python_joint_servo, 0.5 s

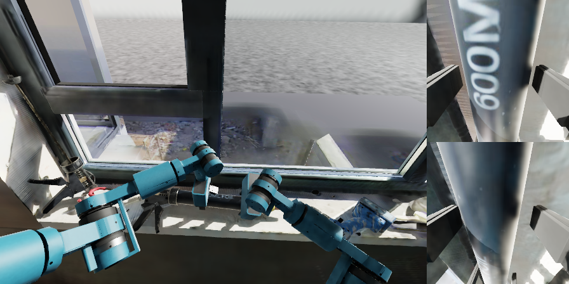R joints 139 -98 36 77 20 -92 -27, 561 -120 45, 41 12 -91, -91 12 -39, 72. L joints -138 -113 150 -49 -23 87 38, 588 33 41, 17 -2 -98, -98 12 -17, 72. Torso joints 173. Base. Camera 56 0 708, 81 -1 -59, 0 -100 1
right.servo_j([2.425, -1.708, 0.625, 1.350, 0.342, -1.611, -0.480])
right.gripper.move(0.072)
left.servo_j([-2.417, -1.970, 2.622, -0.853, -0.409, 1.512, 0.661])
left.gripper.move(0.072)
torso.move(0.173)
base.move(0.000, 0.000, 0.000)

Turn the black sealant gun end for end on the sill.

right.servo_j([2.433, -1.697, 0.605, 1.341, 0.355, -1.589, -0.469])
left.servo_j([-2.413, -1.973, 2.623, -0.838, -0.406, 1.498, 0.665])
